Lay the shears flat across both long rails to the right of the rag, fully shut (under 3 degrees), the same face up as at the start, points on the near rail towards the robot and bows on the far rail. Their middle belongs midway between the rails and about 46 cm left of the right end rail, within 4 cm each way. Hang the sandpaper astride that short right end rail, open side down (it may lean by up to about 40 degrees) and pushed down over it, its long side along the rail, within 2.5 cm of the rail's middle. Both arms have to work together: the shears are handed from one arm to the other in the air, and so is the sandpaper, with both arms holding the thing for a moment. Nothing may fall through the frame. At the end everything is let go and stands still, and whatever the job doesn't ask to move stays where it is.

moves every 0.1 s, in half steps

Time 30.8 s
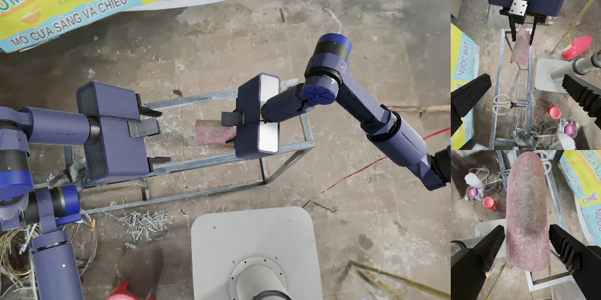C580 R504699302456590503508501600048e607678278 L470668290553584513522501403081e399683256

R565572538504546484500e532548503
R571574539505550484500e534552499
R575574537507554487500e534554497
R577570535509556489500e537556495
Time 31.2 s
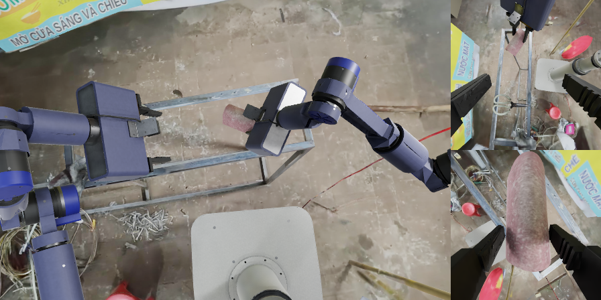C580 R519714310470593521545494589048e614689278 L470668290553584513522501403081e399683256

R579566534511556493500e537556493
R578560527512556497500e539556490
R578554524512556499500e537554487
R575546517514554501500e535550487
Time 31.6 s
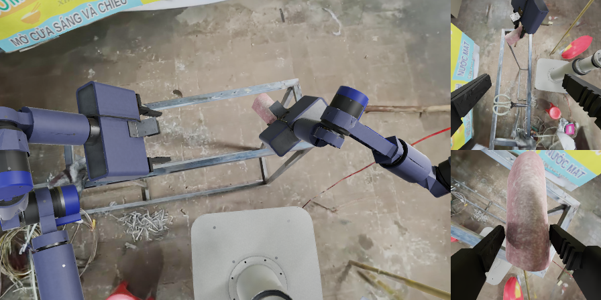C580 R536725316485591539578487561048e622701276 L470668290553584513522501403081e399683256

R569538513516550504500e534546485
R563532510514544505500e532542485
R556526505514538505500e530538485
R548522503514532505500e525532486
